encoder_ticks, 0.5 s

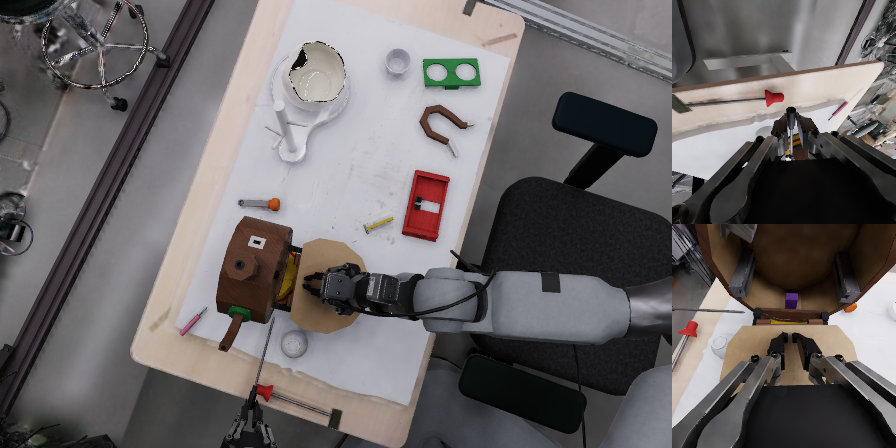R joints 102 -23 -158 123 62 -34 6, 444 -218 81, 63 34 -70, 48 -88 0, 20. L joints -49 -63 114 -126 81 -15 33, 389 28 65, 41 -34 -85, 88 40 26, 12. Camera 399 -233 1037, 8 -11 -99, -78 -62 1
3205,1786,247,3450,2750,1656,2122,20,1485,1326,3344,609,2973,1874,2428,12

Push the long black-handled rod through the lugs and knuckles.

3223,1786,231,3438,2748,1659,2110,0,1487,1319,3340,612,2966,1874,2430,0
